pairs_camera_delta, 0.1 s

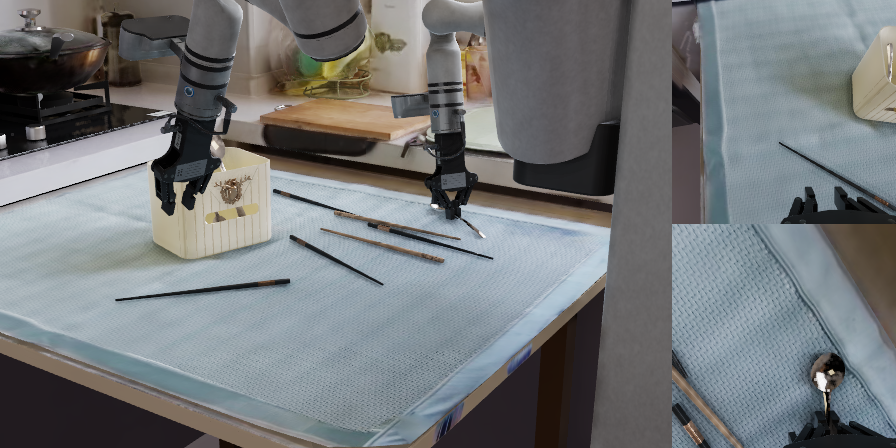R 199 -18 1615, 8 98 16, 93 -13 36, 6. L -200 -29 1213, -26 79 55, 71 -23 66, 24. Camera 511, -1 -95 -32

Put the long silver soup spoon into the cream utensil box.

R: position x=+0 y=-5 z=-2 grip=-6 | L: position x=+0 y=+0 z=+0 grip=+1
